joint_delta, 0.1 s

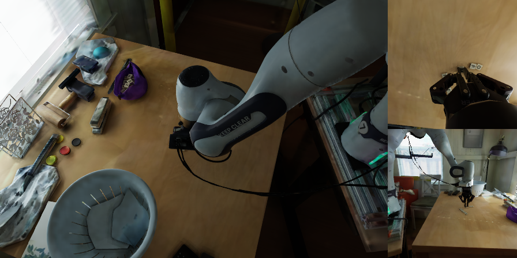R joints 26 36 -30 -123 35 151 70, 550 -67 21, 0 0 -100, 98 -18 0, 17. Camera 586 342 821, -4 -50 -86, -100 10 0

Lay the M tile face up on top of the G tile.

R500500500500500500500486
